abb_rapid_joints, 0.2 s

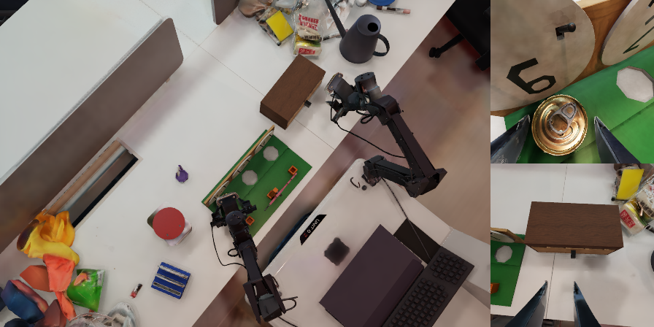R joints -20 60 64 -55 -18 -21, 281 -351 222, 64 7 -76, 11 -99 0, 28. L joints -27 90 29 23 0 2, 338 128 34, 68 -36 -64, -47 -88 0, 71. Camera 152 249 1498, 16 -18 -97, -76 -65 0
T_ROB_R: MoveAbsJ [-19.9,59.5,63.9,-55.0,-18.1,-20.9], vmax, fine, tool0;
T_ROB_R: g_MoveTo 27.6;
T_ROB_L: MoveAbsJ [-27.4,89.7,29.3,22.6,-0.4,1.5], vmax, fine, tool0;
T_ROB_L: g_MoveTo 71.1;

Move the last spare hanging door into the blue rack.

T_ROB_R: g_MoveTo 28.7;
T_ROB_L: MoveAbsJ [-26.8,78.9,29.5,10.5,2.0,2.2], vmax, fine, tool0;
T_ROB_L: g_MoveTo 71.7;
